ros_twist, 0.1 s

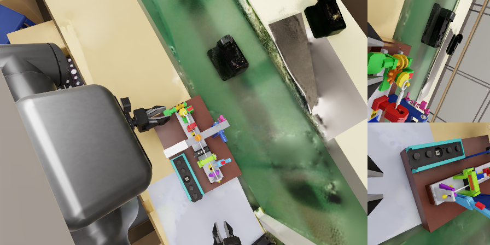R 199 -328 149, 20 55 -81, 94 -34 0, 25. L 217 140 93, 96 -16 -23, -6 -92 40, 42. Camera 192 -67 973, 8 16 -98, 88 -48 0

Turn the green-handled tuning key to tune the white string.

right_twist: {linear: {x: 0.000, y: 0.000, z: 0.000}, angular: {x: 0.00, y: 0.00, z: 0.00}}
right_gripper: {position: 0.024}
left_twist: {linear: {x: -0.008, y: 0.000, z: -0.007}, angular: {x: -1.75, y: 0.33, z: 0.42}}
left_gripper: {position: 0.036}
